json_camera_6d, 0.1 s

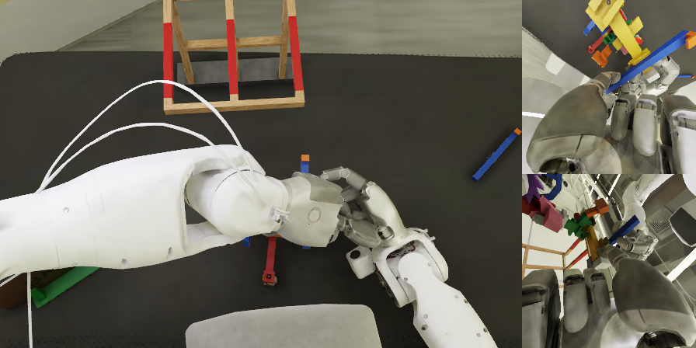R 87 35 823, -96 -16 -22, -7 93 -35, 13, tips -45 -81 193, -43 -100 194, -28 -73 100, -8 -77 94, 10 -85 84. L 66 72 790, 5 4 100, 100 -6 -5, 9, tips -44 84 189, -45 101 188, -28 77 99, -7 79 94, 11 85 83. Camera 1015, 0 -32 -95
{"right": {"position": [0.087, 0.035, 0.823], "rotation": [-0.264, 0.320, 0.910, -0.070, 0.935, -0.349], "gripper": 0.013, "thumb": [-0.045, -0.081, 0.193], "index": [-0.043, -0.100, 0.194], "middle": [-0.028, -0.073, 0.100], "ring": [-0.008, -0.077, 0.094], "little": [0.010, -0.085, 0.084]}, "left": {"position": [0.066, 0.072, 0.790], "rotation": [-0.054, -0.998, 0.039, 0.997, -0.056, -0.051], "gripper": 0.009, "thumb": [-0.044, 0.084, 0.189], "index": [-0.045, 0.101, 0.188], "middle": [-0.028, 0.077, 0.099], "ring": [-0.007, 0.079, 0.094], "little": [0.011, 0.085, 0.083]}}

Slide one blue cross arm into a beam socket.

{"right": {"position": [0.087, 0.035, 0.823], "rotation": [-0.264, 0.319, 0.910, -0.070, 0.935, -0.348], "gripper": 0.000, "thumb": [-0.045, -0.081, 0.193], "index": [-0.043, -0.100, 0.194], "middle": [-0.028, -0.073, 0.099], "ring": [-0.008, -0.077, 0.094], "little": [0.010, -0.085, 0.084]}, "left": {"position": [0.067, 0.068, 0.792], "rotation": [-0.053, -0.998, 0.038, 0.997, -0.055, -0.051], "gripper": 0.000, "thumb": [-0.044, 0.084, 0.189], "index": [-0.044, 0.101, 0.188], "middle": [-0.028, 0.077, 0.099], "ring": [-0.007, 0.079, 0.094], "little": [0.011, 0.085, 0.083]}}
